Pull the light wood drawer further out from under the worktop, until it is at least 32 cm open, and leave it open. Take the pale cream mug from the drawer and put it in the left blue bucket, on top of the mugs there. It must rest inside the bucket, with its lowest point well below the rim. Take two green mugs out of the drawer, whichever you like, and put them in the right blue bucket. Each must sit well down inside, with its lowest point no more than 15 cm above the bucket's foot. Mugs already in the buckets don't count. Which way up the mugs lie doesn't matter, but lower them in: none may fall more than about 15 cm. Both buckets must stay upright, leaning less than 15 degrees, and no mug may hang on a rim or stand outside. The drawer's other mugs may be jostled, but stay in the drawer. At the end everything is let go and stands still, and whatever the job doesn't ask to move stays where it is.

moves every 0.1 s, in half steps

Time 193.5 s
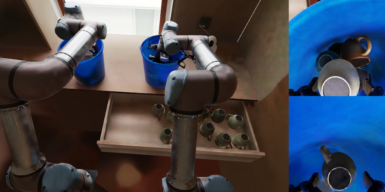C554 R522710450482598487402482500088 L415687457500600500402500522088

R500420500 L499426498
R500372500 L498382492504498500500
R500336500 L499346483508496498500
R500304500 L499334445516494497500
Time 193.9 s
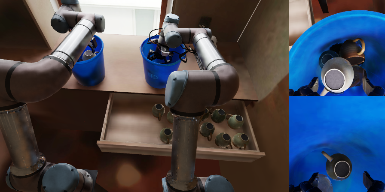C554 R522700450482598487402482500088 L415677457500600501402500522088

R500284500 L499332408522492496500
R512286473504496498500 L501352363527490496500
R525294444505492496500 L501376330531488495500
R546338395506490495500 L501396310532488494500
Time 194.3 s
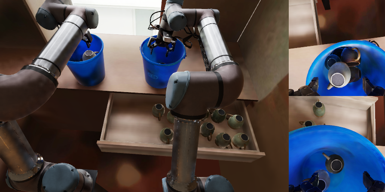C554 R523675449483598488402482500088 L415657445502599510402500518088

R566380357507486492500 L499412298532488494500
R580428324507486492500 L500420291532488494500
R589466305507484492500 L500426289533488496500
R593502301509484491500 L499428287533488496500
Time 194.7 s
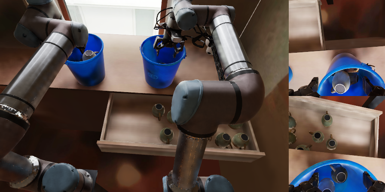C554 R532661429486599490401486493088 L415644418504597526401500512088

R597530299509484491500 L499428287533488496500
R594570312509484491500 L500428289532488494500
R591602324508484490500 L498430290532488494500
R580640353508484490500 L499438316529490496500
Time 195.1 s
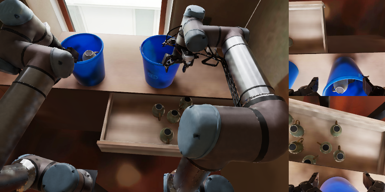C554 R543668407491599492402490486088 L415635393504592539400501508088

R569668378508484490500 L498448338524492495500
R555692413509484491500 L496466387516494497500
R545706440509484491500 L498482428510496498500
R535716466509484491500 L497492460506498499500
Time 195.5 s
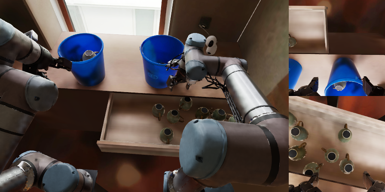C554 R550690395495600496402494479088 L415629377504588547400502505088

R529722482509484491500 L498498481
R524726491507484490500 L498502492
R520724495507484492500 L498504496
R514698496506488493500 L499504498
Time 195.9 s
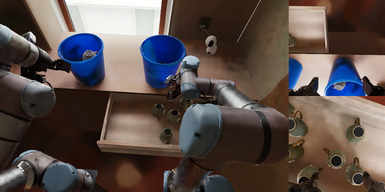C554 R553713394498600498404498473088 L415629376504588548400502505088

R509672496505492496500
R505620497
R503576497
R501542497
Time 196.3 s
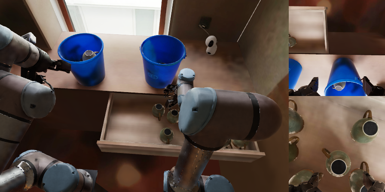C554 R554733394500600500405500470088 L415629375504588548400502505088

R502520499
R502510499
R502504499
hold
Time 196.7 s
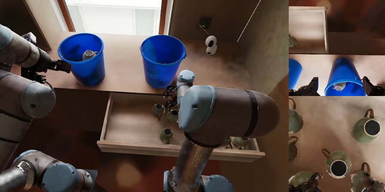C554 R554735394500600500405500470088 L415630375504588548400502505088

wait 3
R501520502500492500500
R503540501500486500500
R503568501500484500500
R503590501500484500500
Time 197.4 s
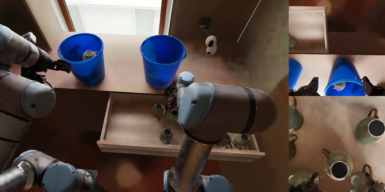C554 R554739394500600500406500466088 L415629376504588548400502505088

R501598502500488500500
R501602502500492500500
R500588500
R500574500
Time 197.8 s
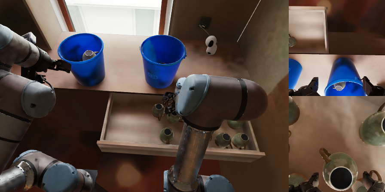C554 R554750394500600500408500462088 L415629376504588548400502505088

R500562500
R500552500
R500538500
R500524500
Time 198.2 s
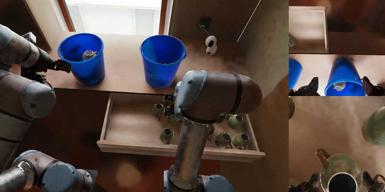C554 R555757394500600500408500462088 L415629376504588548400502505088

R500514500
R500508500
R500504500
hold
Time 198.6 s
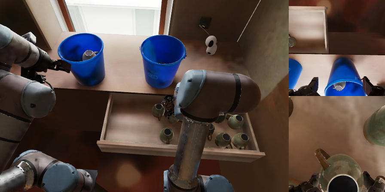C554 R555758394500600500408500462088 L415629376504588548400502505088

hold
hold
hold
R498496501500500500460
R498492501500500500460
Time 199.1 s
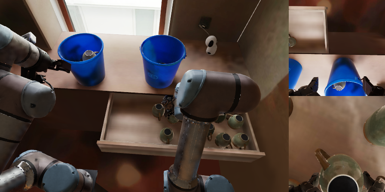C554 R555758394500600500408500462088 L415629376504588548400502505088

R498480501500500500460
R500470500
R498434501500500500460
R498402501500500500460
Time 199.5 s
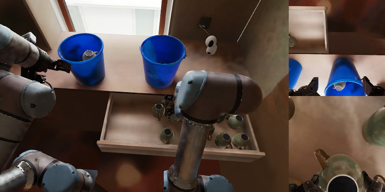C554 R555755394500600500408500462083 L415629376504588548400502505088

R497354503500502500460
R498316505
R493290510503508501490
R489272514503512501490
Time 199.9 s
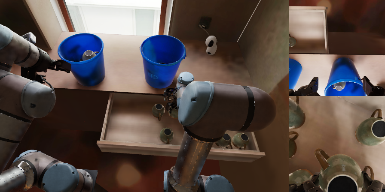C554 R555739394500600500407500462083 L415629376504588548400502505088

R484264518505516502490
R481260522505518502490
R480258524505520502490
R479256525505520502490
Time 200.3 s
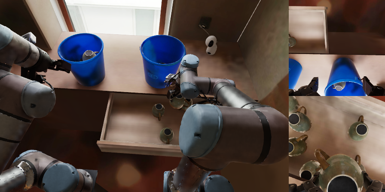C554 R553708397499600502405500470083 L415629376504588548400502505088

R479256525507522501490
R479256525507522501490
R475258536507522501490
R472262548508522503490
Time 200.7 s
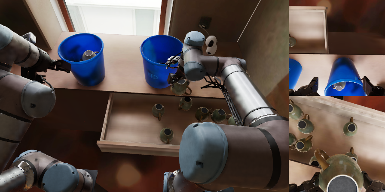C554 R551680401499600504402500478083 L415629376504588548400502505088

R463278578506522504490
R458296605506520504490
R449338642505520502490
R443378672505520502490
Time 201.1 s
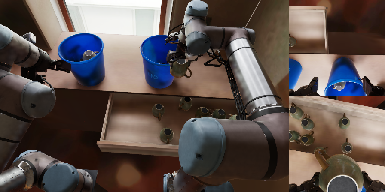C554 R547658411499600507401499486083 L415629376504588548400502505088

R437428694505522502490
R435468708505522502490
R434504715505522502490
R436528719505522502490
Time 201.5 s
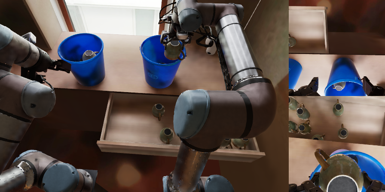C554 R540649435498600509400499495083 L415629376504588548400502505088

R442536694505518502490
R449538671505516502490
R464528618503512501490
R475518575503508501490
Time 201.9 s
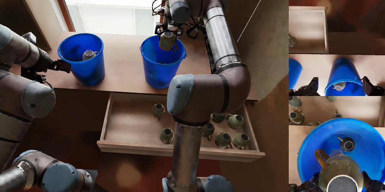C554 R533654459499599511400498503083 L415629376504588548400502505088

R485510540
R490504518
R494500507
R496498502
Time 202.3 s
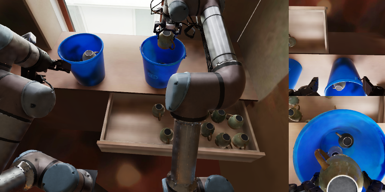C554 R532655463498599512400498505083 L415629375504588548400502505088

hold
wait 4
R503524503
R505550506
R508594512
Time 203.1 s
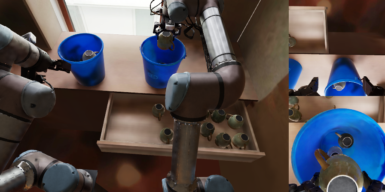C554 R532658463499599512400498505083 L415629375504588548400502505088

R511630519
R515656522
R515676524
R514682520
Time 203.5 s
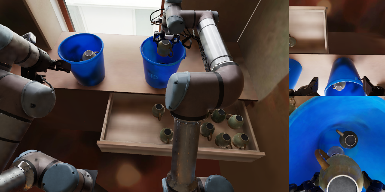C554 R533674465499599512400498505083 L415629375504588548400502505088

R511680515
R509656509
R506632504
R505606502
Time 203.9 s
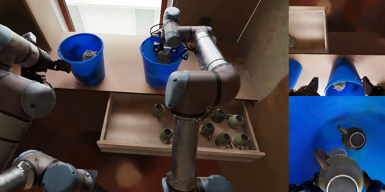C554 R534691467499599512400498505083 L415629375504588548400502505088

R503586501
R503560501
R503540501
R503524501
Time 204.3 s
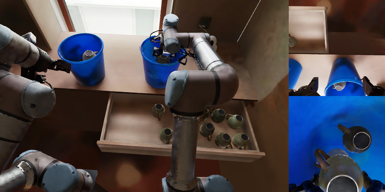C554 R534701466499599512400498505083 L415629375504588548400502505088

R503514501
R503508501
hold
hold
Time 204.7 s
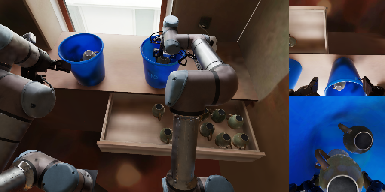C554 R534703467499599512400498505083 L415629375504588548400502505088

hold
R500496500
R500496500
R500496500
R500496500
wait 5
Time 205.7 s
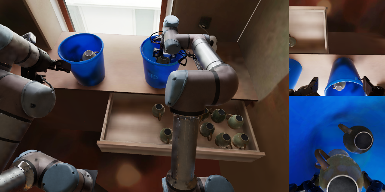C554 R534702467498599512400498505083 L415629375504588548400502505088

R500496500500500500514
R500494500500500500505
R500486500500500500505
R500478500500500500505
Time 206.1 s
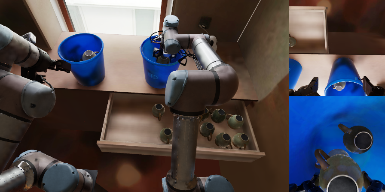C554 R534702467498599512400498505083 L415629375504588548400502505088

R500454500500500500505
R500436500
R500394500
R500358500
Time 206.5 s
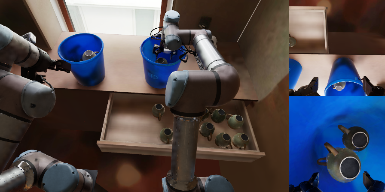C554 R534694467498599512400498505088 L415629375504588548400502505088

R498326496
R498304492
R492304459
R487310429
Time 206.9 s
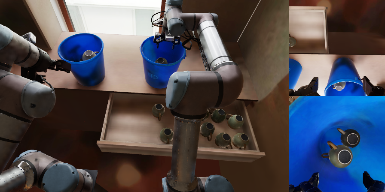C554 R534672466498599512400498505088 L415629375504588548400502505088

R478336389
R470358358
R470392358
R472420363
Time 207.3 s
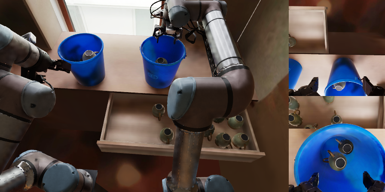C554 R531654451498599512400498505088 L415629375504588548400502505088

R480450399
R487472433
R491488462
R495496480
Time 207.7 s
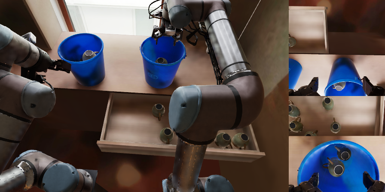C554 R529649442498599512400498505088 L415629375504588548400502505088

R498500490
R497502495
hold
hold
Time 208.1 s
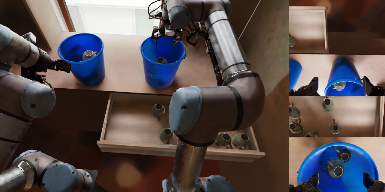C554 R529648441498599512400498505088 L415629375504588548400502505088

R499502503
R500502504
R502502504
R502502504
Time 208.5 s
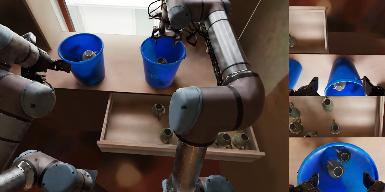C554 R529649441498599512400498505088 L415629375504588548400502505088

R502502504
hold
hold
hold
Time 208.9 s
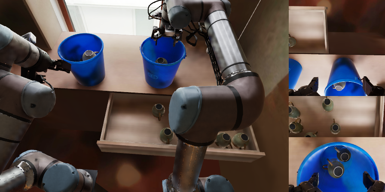C554 R529649441498599512400498505088 L415629375504588548400502505088

hold
hold
hold
hold
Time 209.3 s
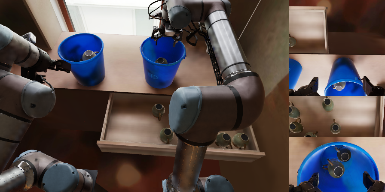C554 R529649441499599512400498505088 L415629375504588548400502505088

done
